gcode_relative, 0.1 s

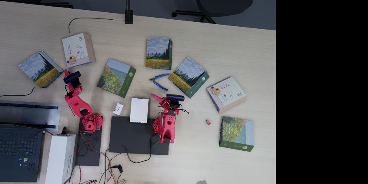R 126 -197 38, 48 -5 -88, -41 -89 -18, 115. L 247 358 26, 75 52 -40, -27 -31 -91, 20. Camera -3 -5 945, 17 -4 -98, 6 -100 5

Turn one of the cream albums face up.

T2 G91 G1 X7.3 Y-0.8 Z-2.7 A-0.1 B0.1 C-0.8 S19.9
